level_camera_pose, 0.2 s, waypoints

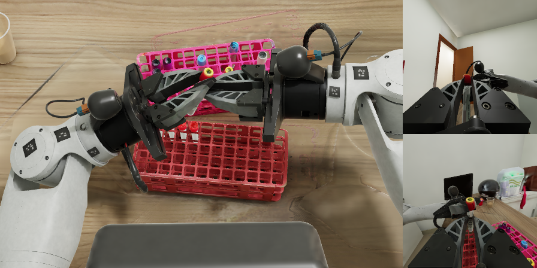R -5 634 387, -98 15 12, 15 15 98, 11. L -2 604 390, 87 -41 28, 31 0 -95, 14. Camera 859, -1 89 45, 100 1 0
R499658347402515512515515598011 L499651347587459528531500405014

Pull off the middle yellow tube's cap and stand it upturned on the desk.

R498661346402516512515515598000 L500649348587459528531501405000
